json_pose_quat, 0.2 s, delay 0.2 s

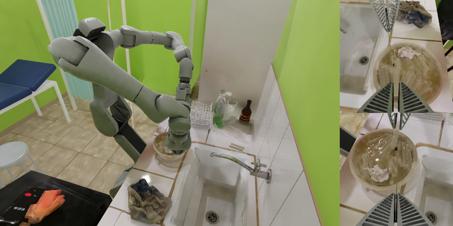R 503 -196 119, -12 38 -91, 96 29 -1, 2. L 456 -29 129, 7 -55 -84, -99 -13 0, 10. Camera 684 -806 777, -28 78 -56, 94 34 0
{"right": {"position": [0.503, -0.196, 0.119], "rotation": [0.168, -0.583, -0.786, -0.120], "gripper": 0.002}, "left": {"position": [0.456, -0.029, 0.129], "rotation": [0.190, 0.721, -0.630, 0.215], "gripper": 0.010}}

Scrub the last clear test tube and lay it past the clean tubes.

{"right": {"position": [0.498, -0.158, 0.126], "rotation": [0.167, -0.583, -0.786, -0.121], "gripper": 0.000}, "left": {"gripper": 0.000}}
